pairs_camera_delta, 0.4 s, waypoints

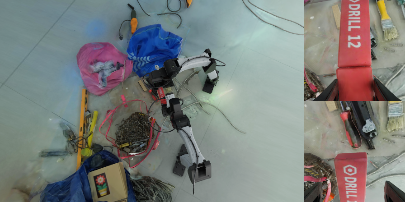R 57 -88 1149, -16 34 93, 95 -21 24, 70. L 84 21 1142, -31 -36 88, 94 -25 23, 39. Camera 1281, 0 -29 -96

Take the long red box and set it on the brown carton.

R: position x=-2 y=+2 z=+3 rotation rx=+0.0 ry=+0.0 rz=-0.7 | L: position x=-23 y=+98 z=-63 rotation rx=+1.4 ry=-2.3 rz=-14.0 grip=-39
